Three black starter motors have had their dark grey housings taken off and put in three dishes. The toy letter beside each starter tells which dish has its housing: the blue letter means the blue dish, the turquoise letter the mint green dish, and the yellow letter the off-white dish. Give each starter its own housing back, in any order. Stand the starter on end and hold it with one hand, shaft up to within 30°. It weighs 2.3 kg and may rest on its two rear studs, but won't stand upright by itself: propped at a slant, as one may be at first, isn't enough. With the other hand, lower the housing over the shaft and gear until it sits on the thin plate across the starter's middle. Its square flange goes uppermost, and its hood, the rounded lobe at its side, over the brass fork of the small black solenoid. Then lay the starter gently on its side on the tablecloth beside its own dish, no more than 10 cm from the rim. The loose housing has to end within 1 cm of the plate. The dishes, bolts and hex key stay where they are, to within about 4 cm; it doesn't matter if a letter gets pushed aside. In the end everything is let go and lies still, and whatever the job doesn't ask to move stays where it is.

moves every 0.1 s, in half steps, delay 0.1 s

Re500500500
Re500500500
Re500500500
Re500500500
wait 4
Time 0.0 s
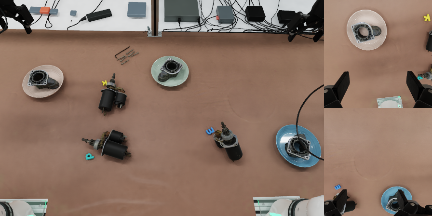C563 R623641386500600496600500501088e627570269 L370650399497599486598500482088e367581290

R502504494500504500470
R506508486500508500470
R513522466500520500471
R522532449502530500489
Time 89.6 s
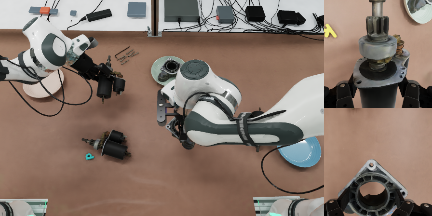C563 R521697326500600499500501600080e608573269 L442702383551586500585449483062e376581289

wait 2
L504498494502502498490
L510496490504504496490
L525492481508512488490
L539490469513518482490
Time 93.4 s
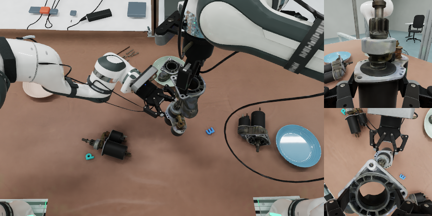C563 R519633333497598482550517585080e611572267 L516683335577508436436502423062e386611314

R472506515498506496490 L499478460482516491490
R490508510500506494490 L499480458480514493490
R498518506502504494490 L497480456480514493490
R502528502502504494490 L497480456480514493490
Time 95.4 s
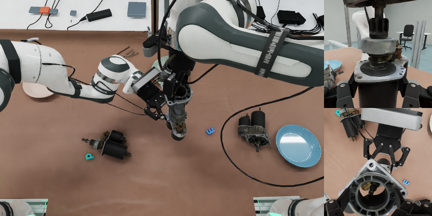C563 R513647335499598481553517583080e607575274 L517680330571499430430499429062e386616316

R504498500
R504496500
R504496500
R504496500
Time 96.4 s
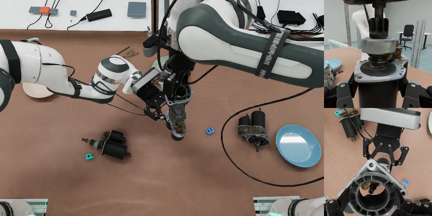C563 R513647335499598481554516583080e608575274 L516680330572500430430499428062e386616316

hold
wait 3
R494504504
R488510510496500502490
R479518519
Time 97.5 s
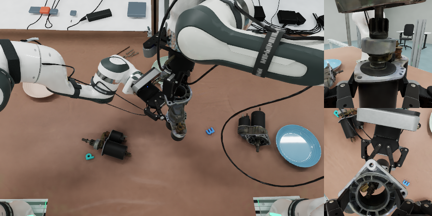C563 R513650336499598480554518582080e607575276 L516680330572500430430499428062e386615316

R477536521
R477532517
R478532513 L502496500
R480530505 L504492498
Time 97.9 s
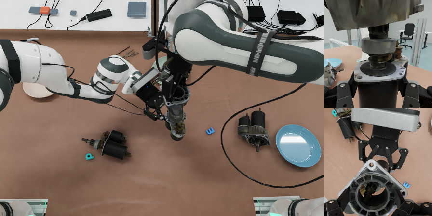C563 R512654337499598479554519582080e606576278 L516681330572501431431499428062e386615316

R480528499 L506490498
R480528491 L506486498
R480526485 L508484498
R479528481 L508482498
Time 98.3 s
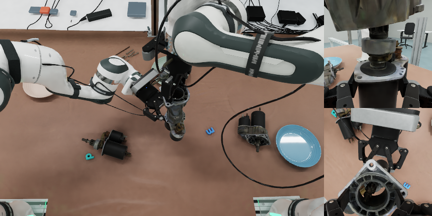C563 R512655337499598479554519582080e606576278 L515683330572501431431499428062e386616316

R479528477 L508480498
R481534481502500502490 L508478500
R480538483 L510474502
R482540485510500500490 L510472504
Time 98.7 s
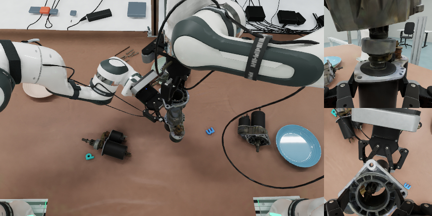C563 R512656336499598479554518582080e607576277 L515684329572502431431499428062e386616316

R482542487516500500490 L510468504
R482542487516500498490 L512464504496500494490
R482540487516500498490 L512460502496502494490
R484538488510500498490 L514456500496502494490
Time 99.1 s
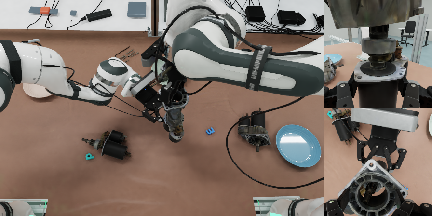C563 R511658336498599486554513583080e607575274 L515686330573503431431499427062e386616316

R484536490 L514454500496502494490
R484534492 L514452500494502492490
R484534492 L512452500494502492490
R482534493 L512452500494502492490
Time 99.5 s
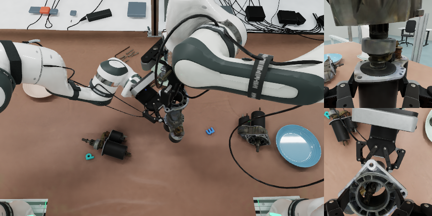C563 R512658336499599490554509584080e608574272 L515686330573504431431499427062e387616316

R482534493 L512450500494502492490
R482534493 L512450500494502492490
R482534493 L512450500494502492490
R482526493498502500490 L512450500494502492490
R482518495496502500490 L512450500494502492490
R482504495492500502490 L512450500494502492490
R482490497490500502490 L512450500494502492490
R484476500486500502490 L512452500494502492490
R482464501484500502490 L512454502494502494490
R480458503480500503490 L508460504494502494490
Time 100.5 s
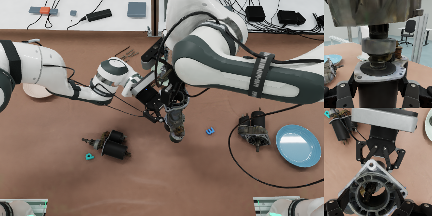C563 R512656335500599489554509584080e608574272 L516685329572503431431500428062e387615316

R476454505478500505490 L504470506492500496490
R474460505478500507490 L502478510492500496490
R474466505480500507490 L500488510494500498490
R474480503482500505490 L500496508
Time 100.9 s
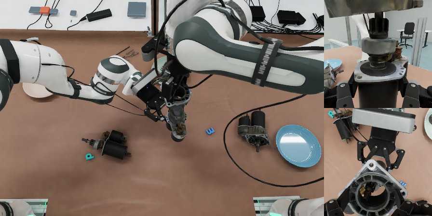C563 R513651336500599486555512583080e607574273 L517681329572501431430501428062e386614316

R476490499484498506490 L502502506
R476496497486498506490 L504506502
R476498495486498506490 L506506498
R478498493488498506490 L506506498
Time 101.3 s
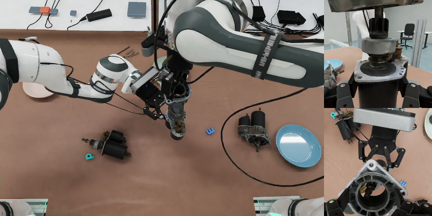C563 R512648337500599484555514582080e607575276 L516680330572500431431500428062e386615316

R478498493488498506490 L506504498
R480498497490498504490 L504504500
R484498502492498504490
R486496502
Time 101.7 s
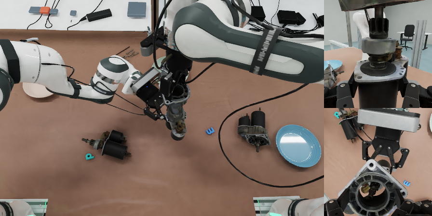C563 R511648336499598479555518582080e606576277 L516680330572499431431500428062e386616316

R488496502
R490496502 L502502496
R490498500 L502502494
R492498500 L502502494
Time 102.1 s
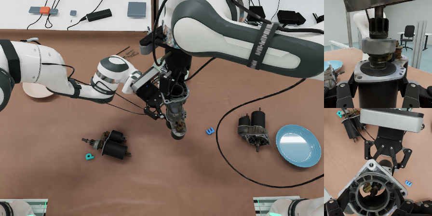C563 R511648336499597477554520582080e605577279 L516680331572499431431500428062e386616317

R494500502 L502504494
R496500504 L502504494
R496500504 L502504494
R496500504 L502504494
R496504512506502504490 L502504494
R495510518508502504490 L502504494
